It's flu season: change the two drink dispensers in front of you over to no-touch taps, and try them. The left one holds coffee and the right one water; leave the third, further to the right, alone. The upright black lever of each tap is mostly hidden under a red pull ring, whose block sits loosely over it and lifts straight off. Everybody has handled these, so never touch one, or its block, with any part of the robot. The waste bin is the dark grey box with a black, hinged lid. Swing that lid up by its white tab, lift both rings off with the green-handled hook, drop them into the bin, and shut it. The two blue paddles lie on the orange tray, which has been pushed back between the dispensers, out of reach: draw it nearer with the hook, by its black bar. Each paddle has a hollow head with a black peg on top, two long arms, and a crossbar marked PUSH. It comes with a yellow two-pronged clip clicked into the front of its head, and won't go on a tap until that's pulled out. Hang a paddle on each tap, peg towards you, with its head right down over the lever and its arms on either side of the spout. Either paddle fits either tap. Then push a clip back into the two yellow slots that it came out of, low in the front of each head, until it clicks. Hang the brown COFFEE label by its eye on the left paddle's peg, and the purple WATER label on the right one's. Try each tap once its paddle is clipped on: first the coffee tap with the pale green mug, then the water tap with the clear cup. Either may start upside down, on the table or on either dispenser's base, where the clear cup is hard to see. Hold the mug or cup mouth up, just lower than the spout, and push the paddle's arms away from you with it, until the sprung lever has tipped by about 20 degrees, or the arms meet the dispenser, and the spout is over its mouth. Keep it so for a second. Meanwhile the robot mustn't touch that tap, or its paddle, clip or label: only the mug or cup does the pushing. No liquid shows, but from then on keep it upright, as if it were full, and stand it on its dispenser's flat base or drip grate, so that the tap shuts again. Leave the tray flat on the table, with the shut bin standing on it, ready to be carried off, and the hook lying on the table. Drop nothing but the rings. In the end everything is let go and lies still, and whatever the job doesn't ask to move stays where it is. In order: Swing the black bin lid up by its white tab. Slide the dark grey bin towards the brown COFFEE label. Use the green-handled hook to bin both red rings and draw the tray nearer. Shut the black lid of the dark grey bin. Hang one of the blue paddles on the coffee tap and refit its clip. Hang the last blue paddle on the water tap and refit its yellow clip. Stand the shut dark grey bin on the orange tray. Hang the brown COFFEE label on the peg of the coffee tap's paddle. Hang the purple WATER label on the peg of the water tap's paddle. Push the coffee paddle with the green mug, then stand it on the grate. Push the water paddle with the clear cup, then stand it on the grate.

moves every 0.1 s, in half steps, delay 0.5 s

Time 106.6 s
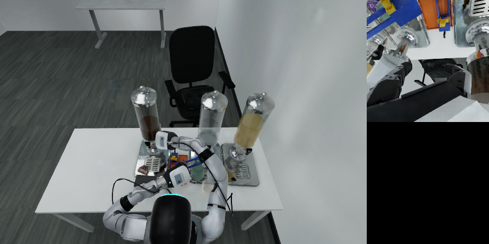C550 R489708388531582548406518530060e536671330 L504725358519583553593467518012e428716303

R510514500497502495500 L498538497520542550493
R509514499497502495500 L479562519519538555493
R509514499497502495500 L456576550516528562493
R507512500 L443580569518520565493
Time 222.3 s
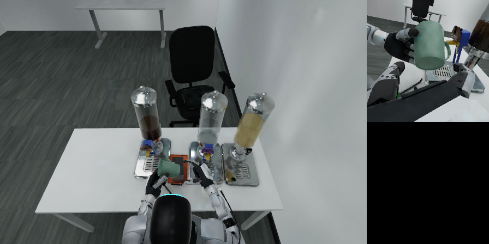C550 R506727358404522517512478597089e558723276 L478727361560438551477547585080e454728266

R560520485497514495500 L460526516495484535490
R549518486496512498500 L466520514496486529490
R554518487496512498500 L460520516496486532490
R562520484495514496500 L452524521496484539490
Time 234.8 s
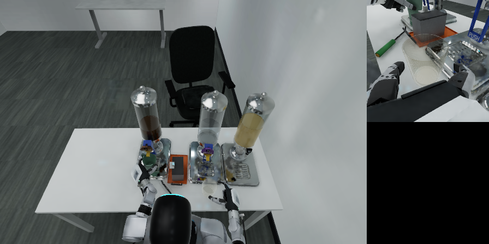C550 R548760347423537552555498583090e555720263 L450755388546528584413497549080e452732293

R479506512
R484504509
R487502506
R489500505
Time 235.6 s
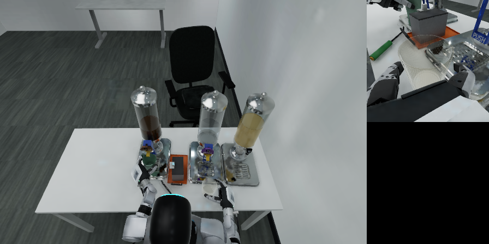C550 R542763351423537552556499583090e553723265 L450755388546528584413497549080e452732293

R492498503
R494498502
R497498502
hold
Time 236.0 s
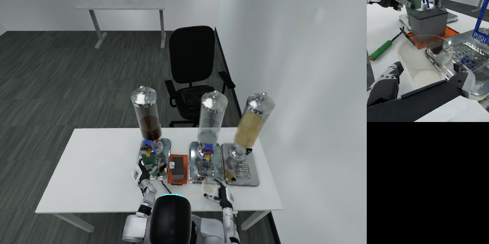C550 R542763351423537552556499583090e553723265 L450755388546528584413497549080e452732293

hold
hold
hold
R500500500500500500460 L500500500500500500522
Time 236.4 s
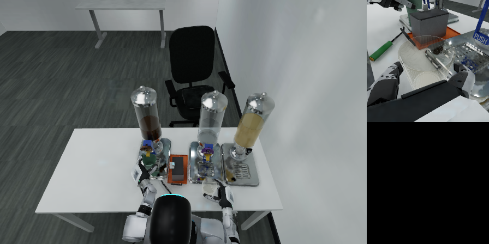C550 R541763351423537552555498583090e553723265 L450755388546528584413497549080e452732293

R499500498500500500460 L500500500500500500522
R500500500500500500460 L500500500500500500517
R500500500500500500460 L500500500500500500505
R500500500500500500460 L493496490
L488492479
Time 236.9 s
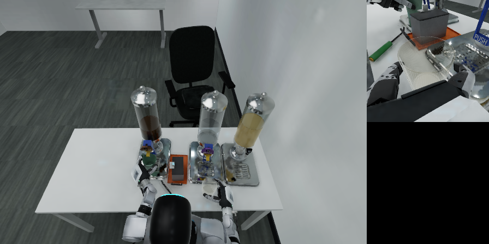C550 R541763352423537552555498584090e553723265 L450755388546528584413497549080e452732293

L477484463
L469478451
L470470443500502507500
L475466442502504513500
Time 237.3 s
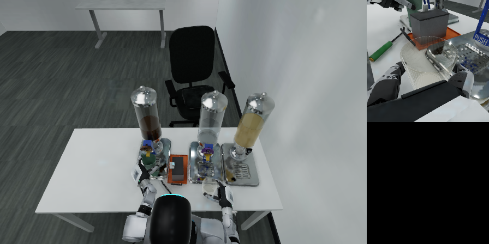C550 R541763352423537552555498584081e553723265 L450755387546528584413497549090e452732292

L491466448504508527500
L505466455503512537500
R500498500 L517468461502516542500
R500494500 L519468465501518543500
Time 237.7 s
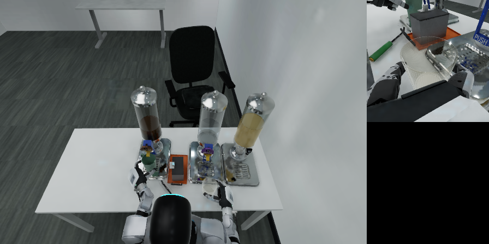C550 R541763352423537552555498584081e553723265 L446753380546529584413497549090e449732285

R500486500 L525472473500522542500
R500478500 L528474478498526540500
R503470501 L534478489497528538500
R505464504 L537482494496530537500
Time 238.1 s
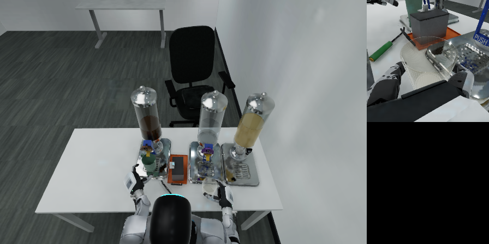C550 R541763352423537552555498584081e553723265 L446748371546536581418483554090e444729277

R506462505 L536486502498530536500
R506464505 L532488504498528536500
R506466508504506502490 L526492506497526538500e475486527
R505470511504508502490 L518496505497522541500
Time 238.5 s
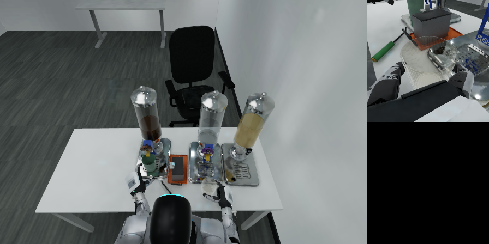C550 R540762351422538550554499584081e553722264 L452743367549547574434465566090e438726275

R503476522504516502490 L505496504496518544500
R504482531503524501490 L498496504495516545500
R502488542503528501490 L489498502495514545500
R497490548503526498490 L486498500496514547500
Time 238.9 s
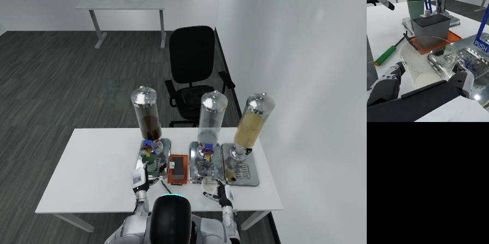C550 R540757351422538550554499584081e554721261 L460740367552558563457455578090e432723279

R496488554504524495490 L483496500496514544500
R496488554501524494490 L484492501498516543500
R496492554501524494490 L485490506498516543500
R495494552502524496490 L487490506500518542500
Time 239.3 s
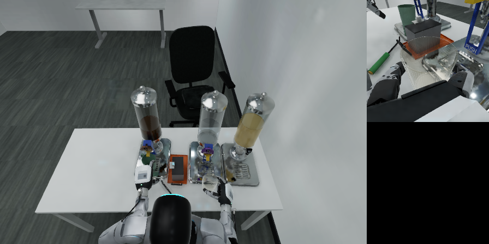C550 R541754354426536557561500579081e552721261 L464740367546570554478450584090e428720284

R495496535502514496490 L488490508500512529500
R493500529501512497490 L488490508500512524500
R495502528501512497490 L489488512501510523500e491482504
R492498530501514497490 L489486512503512525500e491480504
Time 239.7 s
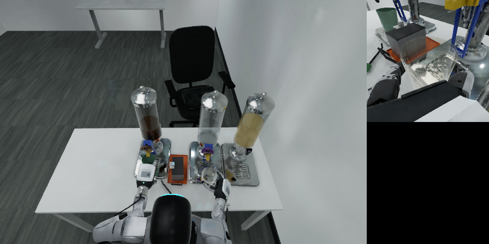C550 R540753364438536569574499567081e546727266 L464741366530584545505451587090e422713290

R493496522502508496490 L489484515504506517500
R493498517502506496490 L481484515505502514500
R491498518502506496490 L483484517506498508500
R488496521503506498490 L483482517507498507500
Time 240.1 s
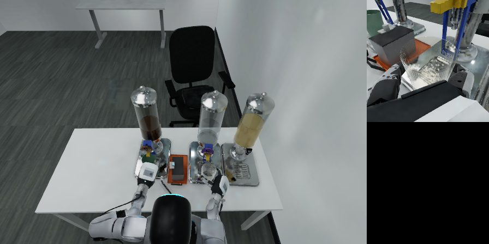C550 R540753371446536576581499558081e542730272 L464742366520590540522456587090e420708292

R488496521502506496490 L485482517507498507500
R488496521502506496490 L484482516507498507500
R488496518 L483482517507496507500
R487492514 L481484515506496505500
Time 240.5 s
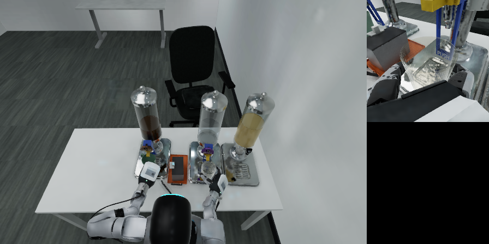C550 R540755374451537579585500553081e538732276 L465742365515592537532460586090e419706293

R488488508 L486488515505496504500
R487486509 L490492510
R487486509 L495498503
R486486507 L498498501
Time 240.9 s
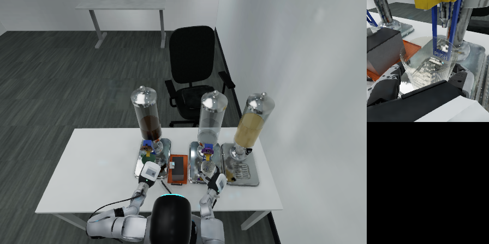C550 R540756376455537581588500548081e536733279 L465742365514592537534461585090e418705293

R489488505
R493490505
R495492503
R497492502
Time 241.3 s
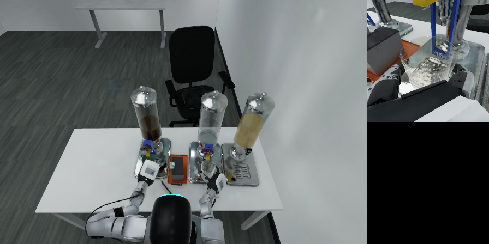C550 R540757377456538582588500547081e535733280 L463740367511591539534460585090e418705294

R498494501
hold
hold
hold
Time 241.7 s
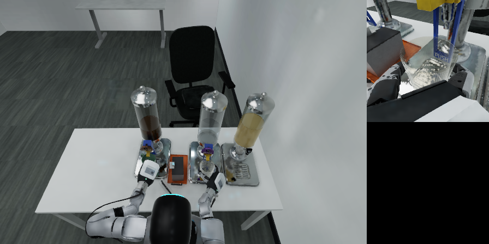C550 R539756378456538581588499548081e535733281 L463740367511591539533460585090e418705294

R501502519
R501500533
R505504538
R508510529
